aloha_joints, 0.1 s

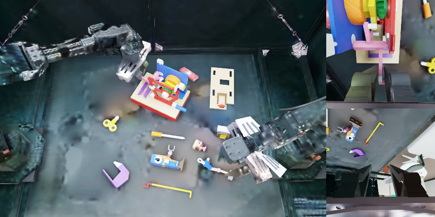R joints 20 -35 41 0 45 0, -108 -186 229, -22 58 -78, -93 -36 -1, 35. L joints 32 26 -12 -4 72 -120, 243 46 113, -3 -9 -100, -88 47 -2, 5. Camera -313 -21 961, 45 -1 -89, -1 -100 1
[0.553, 0.458, -0.202, -0.064, 1.250, -2.093, 0.09, 0.349, -0.607, 0.709, 0.005, 0.787, -0.007, 0.64]

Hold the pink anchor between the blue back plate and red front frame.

[0.555, 0.466, -0.207, -0.064, 1.256, -2.092, 0.00, 0.349, -0.607, 0.709, 0.005, 0.787, -0.007, 0.64]
